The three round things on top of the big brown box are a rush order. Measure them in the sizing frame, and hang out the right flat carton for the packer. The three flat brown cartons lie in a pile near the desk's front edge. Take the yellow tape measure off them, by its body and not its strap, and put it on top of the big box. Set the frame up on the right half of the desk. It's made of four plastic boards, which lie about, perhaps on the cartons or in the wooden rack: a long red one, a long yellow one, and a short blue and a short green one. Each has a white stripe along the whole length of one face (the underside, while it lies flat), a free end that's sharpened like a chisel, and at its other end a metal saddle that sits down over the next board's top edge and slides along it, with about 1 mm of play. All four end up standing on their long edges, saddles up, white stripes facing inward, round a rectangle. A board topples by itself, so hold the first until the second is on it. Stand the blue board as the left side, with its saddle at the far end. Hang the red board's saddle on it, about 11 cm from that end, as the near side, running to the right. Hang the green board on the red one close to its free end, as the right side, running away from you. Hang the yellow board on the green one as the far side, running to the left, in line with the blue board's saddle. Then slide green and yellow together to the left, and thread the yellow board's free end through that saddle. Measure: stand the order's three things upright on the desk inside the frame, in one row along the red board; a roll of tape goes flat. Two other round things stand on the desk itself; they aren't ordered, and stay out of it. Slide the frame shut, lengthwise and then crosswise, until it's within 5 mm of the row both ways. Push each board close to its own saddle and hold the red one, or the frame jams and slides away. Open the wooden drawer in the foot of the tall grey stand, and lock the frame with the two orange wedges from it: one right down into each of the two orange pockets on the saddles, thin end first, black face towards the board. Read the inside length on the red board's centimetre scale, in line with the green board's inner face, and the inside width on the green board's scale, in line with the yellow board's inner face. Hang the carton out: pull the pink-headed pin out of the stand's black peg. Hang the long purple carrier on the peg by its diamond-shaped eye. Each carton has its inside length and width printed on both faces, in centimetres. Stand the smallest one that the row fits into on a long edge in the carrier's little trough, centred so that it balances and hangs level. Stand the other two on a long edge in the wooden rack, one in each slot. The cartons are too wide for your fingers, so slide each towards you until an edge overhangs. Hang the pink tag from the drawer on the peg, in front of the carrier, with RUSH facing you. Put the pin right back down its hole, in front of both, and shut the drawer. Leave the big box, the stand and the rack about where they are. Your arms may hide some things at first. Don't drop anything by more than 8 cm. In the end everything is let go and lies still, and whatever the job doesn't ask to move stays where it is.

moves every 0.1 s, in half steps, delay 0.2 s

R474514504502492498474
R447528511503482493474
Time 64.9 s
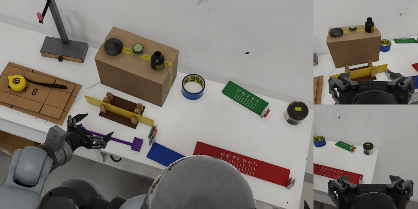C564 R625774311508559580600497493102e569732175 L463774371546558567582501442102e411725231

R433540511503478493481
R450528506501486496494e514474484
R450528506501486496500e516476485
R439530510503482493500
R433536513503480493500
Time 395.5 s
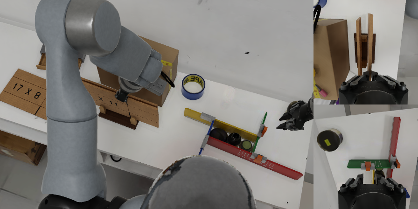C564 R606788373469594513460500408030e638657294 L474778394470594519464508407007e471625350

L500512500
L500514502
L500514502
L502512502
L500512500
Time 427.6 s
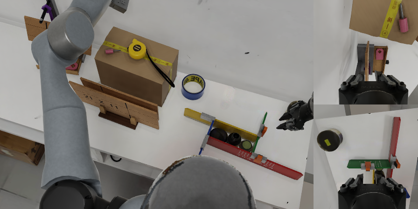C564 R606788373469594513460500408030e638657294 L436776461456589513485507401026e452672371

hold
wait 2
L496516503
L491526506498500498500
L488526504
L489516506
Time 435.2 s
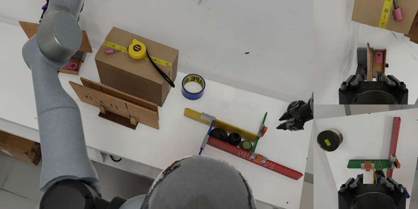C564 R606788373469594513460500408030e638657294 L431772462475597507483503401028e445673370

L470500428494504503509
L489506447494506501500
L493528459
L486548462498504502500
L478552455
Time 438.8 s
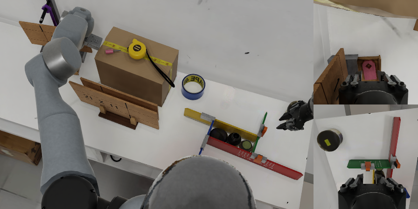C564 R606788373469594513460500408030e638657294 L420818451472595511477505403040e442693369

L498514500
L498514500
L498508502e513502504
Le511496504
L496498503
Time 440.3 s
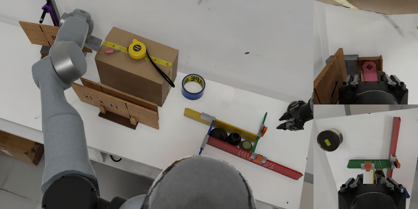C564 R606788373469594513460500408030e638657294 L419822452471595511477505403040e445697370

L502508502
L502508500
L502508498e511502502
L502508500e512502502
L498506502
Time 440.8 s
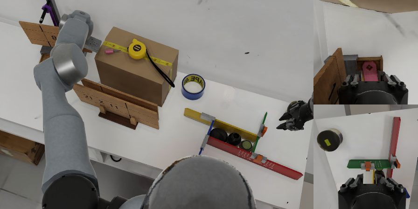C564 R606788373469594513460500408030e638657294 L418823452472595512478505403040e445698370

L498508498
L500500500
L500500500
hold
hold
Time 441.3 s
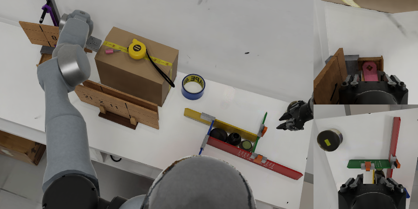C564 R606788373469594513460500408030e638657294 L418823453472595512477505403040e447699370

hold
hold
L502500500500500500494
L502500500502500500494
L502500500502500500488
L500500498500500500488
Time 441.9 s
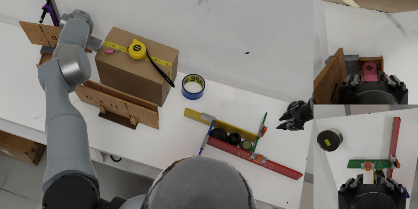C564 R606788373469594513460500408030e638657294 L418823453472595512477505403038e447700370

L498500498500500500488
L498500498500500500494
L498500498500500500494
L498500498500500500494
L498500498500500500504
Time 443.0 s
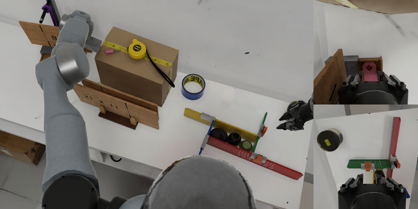C564 R606788373469594513460500408030e638657294 L419822452472595512477506403036e446697370

L506462485
L506468477
L503484479
L505498491
hold
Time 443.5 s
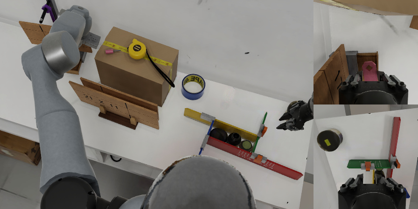C564 R606788373469594513460500408030e638657294 L419814450472595513477506403036e442685370

hold
hold
L499476484500498498500
L496452464
L497462472
L513470467493492485500
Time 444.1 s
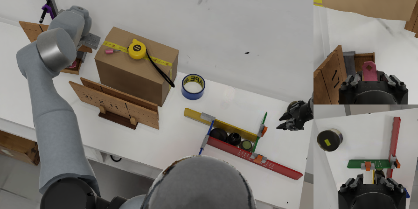C564 R606788373469594513460500408030e638657294 L419810447472595512478506403036e440681369

L522456462490484473500
L518440473491478471500
L528448473491478469500
L529450477491478469500
L521448480489478471500
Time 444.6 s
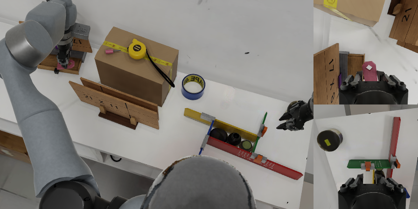C564 R606788373469594513460500408030e638657294 L422799438488599503491502400036e429670364

L526450486489478471500
L527450490492476473500
L527452492492476473500
L529454493491476471500
R473494507508500513500 L530456495491476471500
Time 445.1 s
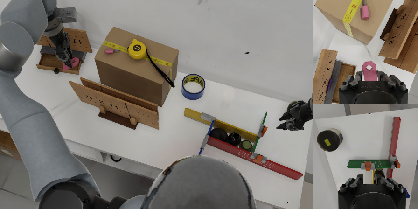C564 R606788373469594513460500408030e638658294 L430787433515599493511491401036e421669359

R445486513515500528500 L527462493492474473500
R435486511518500534500 L532464495492476473500
R435488511518502534500 L531464493492476473500
R435488509516502534500 L532468495493476473500
R435490509516500534500 L534470495493476471500
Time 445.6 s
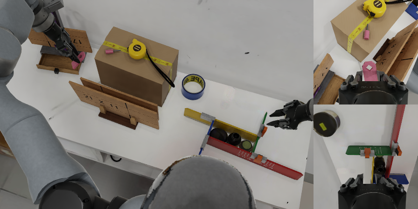C564 R596785376453585523460502409030e642662290 L439777431541591491528478407036e416671356

R437494510516500534500 L538472494491478469500
R439498510516500536500 L537476492491478471500
R443500509516500534500e513568494 L533482493491478471500
R445502509516500534500 L537482490491478471500
R442498507516500534500 L539486488491478471500
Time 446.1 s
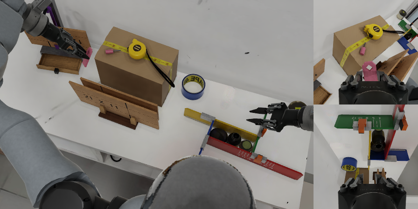C564 R579782379429562534459503409030e646674287 L448769430565576496539463416036e409675351

R442500505515502532500 L540488485491478469500
R436492504516502534500e502582489 L541492481489478471500
R431486499514504534500e501590484 L541494479489478471500
R433476501511506533500 L541494477490480473500
R433470501509506531500 L539498475488482478500
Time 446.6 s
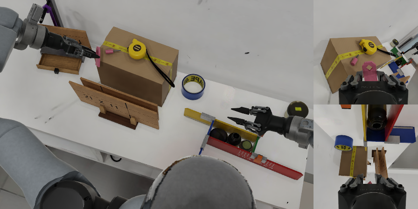C564 R563780381415533541458504410030e647692286 L457766427582557507544445429036e401679344

R443474501508504523500e495560483 L533496480491486481500
R443476499504506522500e496566476 L533496478491488483500
R442466507502510526500 L533494476491484483500
R434464505504508526500 L534494474489484484500
R432466507504508524500e482562489 L540490469490484486500
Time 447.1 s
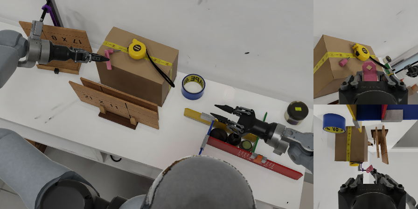C564 R548774381413510548452500412030e646708283 L465765423589542517543432441036e395682337

R431468509500510522500e479572483 L546484470488484488500
R433466511500510524500 L545480466488484486500
R431464511502510524500 L549474468488482490500
R432468515500512524500e463572496 L549472466487480494500
R427468514500510524500e455582487 L557464464487482492500
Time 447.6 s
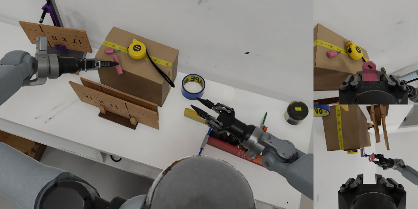C564 R532765384418491556445491417030e641721282 L473763417589535528545422456036e388684325

R457480509499506516500 L542474475493492493500
R459480511500508514500 L539472475493492497500
R451476520501512518500e452564492 L539466479490484500500
R431472513501510520500e435582486 L550456470489484498500
R460484513498508514500 L541466475494490499500
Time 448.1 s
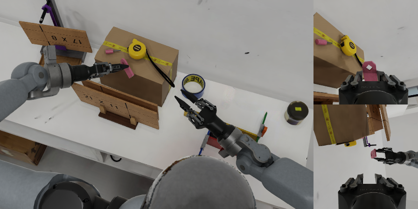C564 R519759388425478563440482422030e633734281 L481758412585537538549417472036e382688311

R472488515500506510500 L533472480496492499500
R475488518499506508500e458544489 L528474487494490501500
R470486513499504508500e452550479 L528474485496492501500
R480490513499504508500 L524474488498494500500
R484492511501504506500 L516482489496496501500
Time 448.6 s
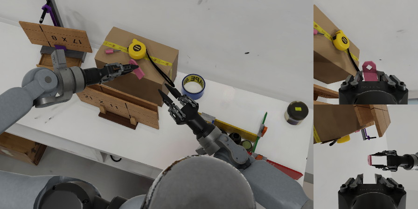C564 R508754391431471567438476425030e621748280 L489752407580540545552416484036e380691302

R485494509e467530485 L515482493498496498500
R487494506501502504500e466532477 L512486496
R493496509499504506500 L509488494500496500500
R491496508 L508488497498496500500
R491496506 L511488494498496500500e500492500
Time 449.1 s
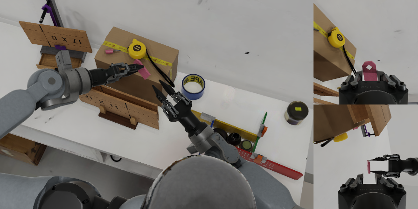C564 R504753393434467568437473427030e613755276 L492749405578542547552416488036e380692300

R493496505500502502500e470524481 L510490496e500490502
R495498505e472524480 L507494495
L504496499
hold
hold
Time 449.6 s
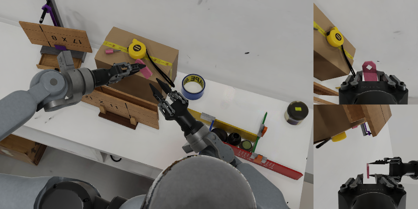C564 R502752394436466569437472428030e608759274 L494747404577543548553416490036e379691300

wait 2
R491494510
R485490517
R486488516
R490492516502502498500e478512500
R492494515e475512496
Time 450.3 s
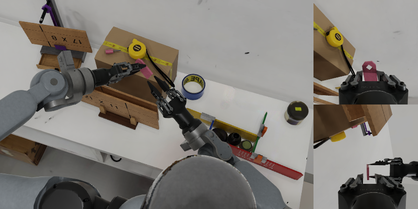C564 R500751396436466569437472428030e606759276 L494747404577543548553416490036e379691300

R492492513
R493494509
R493496509
R497496507
R495496509
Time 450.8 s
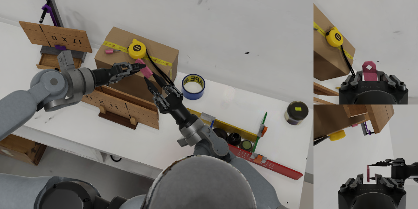C564 R498749399436467569436473428030e602761276 L494747404577543548553416490036e379691300

R496496511
R497494507e488506498
R501498504e491506493
hold
R500498500500502500470
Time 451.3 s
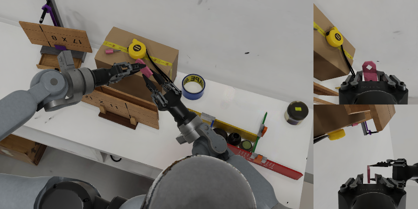C564 R497749401436467569436474428030e601761277 L494747404577543548553416490036e379691300

R500500500500502500470
R500498500500500500481
R500498500500500500495
R500498500500500500495
R500498500500500500495
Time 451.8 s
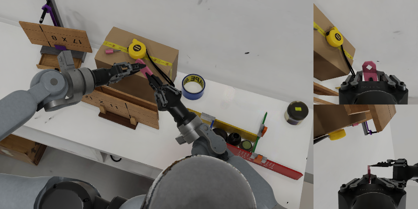C564 R497749401437467570435473429006e600761277 L494747404577543548553416490036e379691300

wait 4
L500500500500500500516
L500500500500500500516
L500500500500500500513
hold
hold
hold
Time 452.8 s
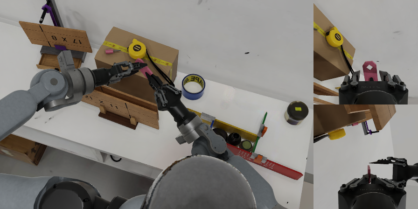C564 R497748401436467570435473428006e600761277 L494747404577542548553416490051e379691300

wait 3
L489496492497500496500
L480492487
L476488490499498494500
L484490490
L486496490497498494500
L489496492494498491500
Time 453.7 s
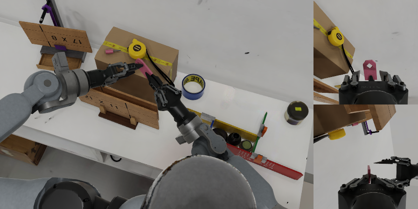C564 R497748401436467570435473428006e600761277 L491745402578541548551414491052e379692295

L489498494494498491500
L487500494496498490500
L487500492496498490500
L487502494495498493500e499488492
R500500500473484531495 L491502497e498484500
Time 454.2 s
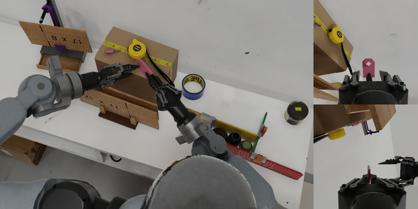C564 R497748401436467570435473428006e600761277 L489744401580537547545411494052e379693291

R500500500444470564495 L496502501
R500498500435466573495
R498496498435466573495
R502496500435466573495
R502494500435466573495
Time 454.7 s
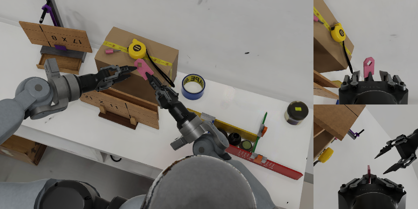C564 R497749401436467570472425440006e597764274 L487745399581535547542409497052e378691290

R502494500435468573495e484508488
R502496500435468573495e487506492
R498496498435466571495 Le499486506
R500496500435466573495 Le499486506
R502492500437466575495
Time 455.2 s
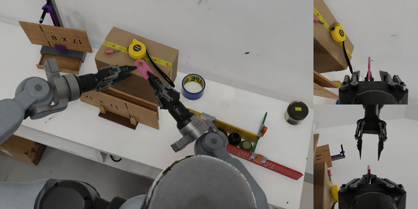C564 R497749400437468570544410499006e592766270 L487744400581535547542409496052e378691290

R500496500435466573495e496500501
R502498502435466571495e505498505
R498500498435464571495
R498500498435466571495
R500498500435468571495
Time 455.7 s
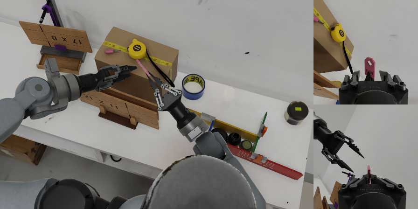C564 R497748401437468570577475559006e589768269 L487744400581535547542409496052e378689291

R502496500462482543495e500500500
R502496502492496511495e511496506
hold
hold
hold
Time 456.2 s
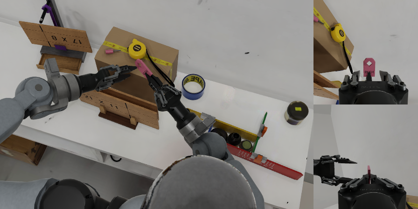C564 R497748401436468570565527571006e587768268 L487744400581535547542409496052e378689292

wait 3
L513506508
L525510516
L529512514
L518508509
L513506506
L513506508
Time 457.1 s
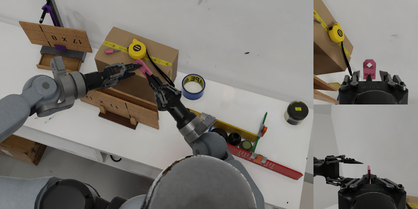C564 R497748401436468570565527571006e587768268 L491746402581535547542409497052e379689297

L513506506
L513506506
L511504506
L507502503
L507502503
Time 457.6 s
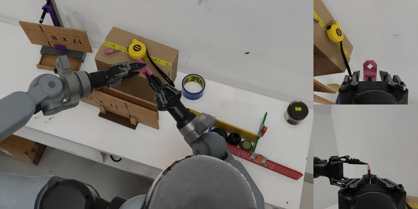C564 R497748401436468570565527571006e587768268 L494747404581535548542409497052e379688301

L509504505
L509502503
hold
L500502500500500500460
L500502500500500500460
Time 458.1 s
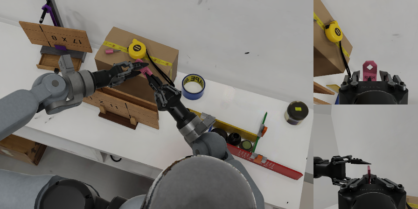C564 R497748401436468570565527571006e587768268 L496748405581535547542409496052e380688304

L502500500500500500460
L502500500500500500466
L502500500500500500466
L500502500500500500466
L500502498
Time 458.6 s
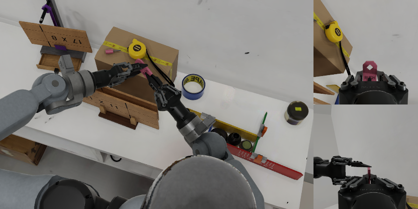C564 R497748401436468570565527571006e587768268 L496748405581535548542409497035e380688304

L500500498
L502500500
hold
R500500500500500500519
R500500500500500500519
R500500500500500500516
R500500500500500500505
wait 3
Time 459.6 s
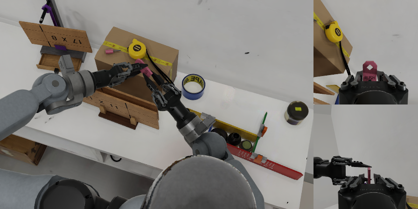C564 R497748401437468570565527571023e588768268 L496748405581535548542409497035e380688304

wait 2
R515508483
R531516465
R543522450
R545518442e554492449
R533510454e549490464
R529510453 L473504508506500509490
R531506442 L446508517511498518490
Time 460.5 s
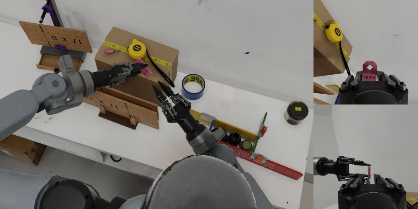C564 R505751391437467570565527571023e595768259 L496748405581535548542409497035e380688303

R539510439 L434506527513496520490
R539508439 L437504524513496520490
R541506439 L435504525513496520490
R539508439 L437504524513496518490
R539506439 L437504524515496520490
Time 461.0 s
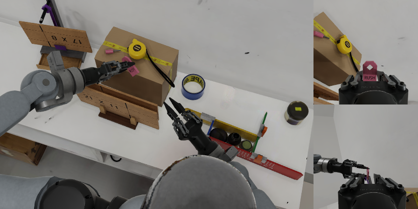C564 R514753377437468570565527571023e604765247 L484750409574543552556418489035e379689298

R538506437e522480434 L437504523515496520490
R539508439e518480434 L438504520513496518490
R525506466 L435506523513494520490
R508502489 L429506524516494522490
L440504520515494518490
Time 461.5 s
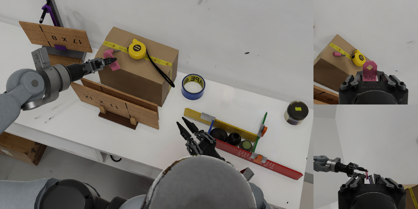C564 R523754363436468570565527571023e610760233 L469751414564547560569431480035e378690292

L438504520515494518490
L433506523515494520490
L438504520513494516490
L438504520515494516490
L433506525517494519490
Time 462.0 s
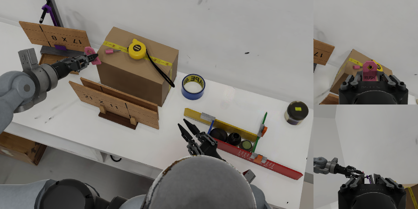C564 R523754362437468570565527571023e611760231 L453752420553549570581447475035e378690287

L437510523513492518490
L436510521513492516490e500510488
L431510523515492518490e500512490
L431508525515492516490
Re491504495 L434508527515492516490
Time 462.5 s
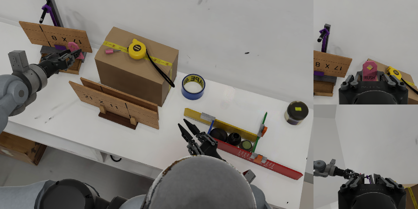C564 R523754362437468570565527571023e611760231 L438754426541546579590465474035e378690284

Re489504494 L430510528515492518490
L430512528513492518490
L430512530513492516490
L428514532515492516490
L430514530513492516490
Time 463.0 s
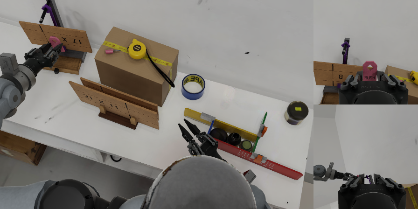C564 R524754362437468570565527571023e610760230 L422755433529539587595482476035e378691285

L454510518508494511490
L465506522508494509490
L470508527508496509490
L468506528506496509490
L469506521505496507490
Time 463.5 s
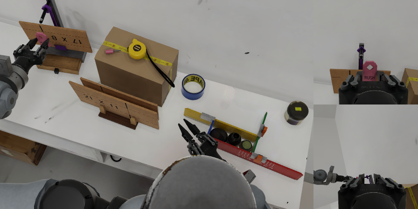C564 R524754362437468570565527571023e610760230 L410757440521533592598494480036e378690289

L478504516505496505490
L488504514
L498502514
L499500516
L498500512
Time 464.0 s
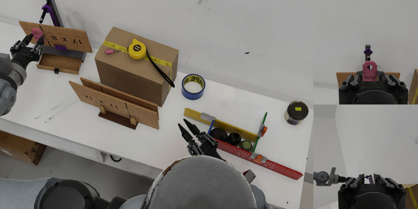C564 R524754362437468570565527571023e610760230 L406758445517531594598499482036e379690294

L498500512e501508506
L498500512
L498500511
L497502505
L496502501
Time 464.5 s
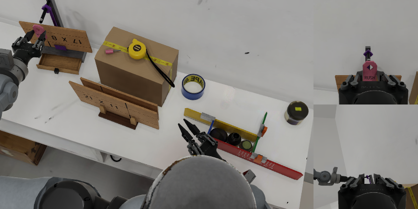C564 R524754362437468570565527571023e610760230 L407758448517530594598499482036e379691297

L496502501
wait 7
L501500504
L502500510498500498490
L502500510
L502498510
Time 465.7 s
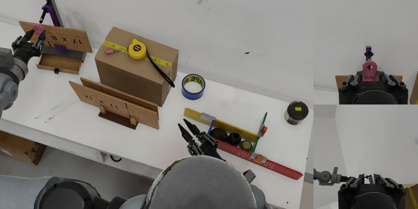C564 R524754362437468570565527571023e610760230 L406758449517531594598499482036e379690298

L502498510498500500490
L504500510
L501498508
L501500508
L499500508
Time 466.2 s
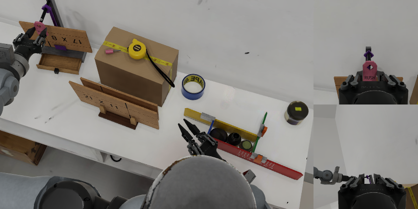C564 R524754362437468570565527571023e610760230 L407758451517532593598499482036e380690301

L499500508
L499500508
L501502508
L501500508
L501500508
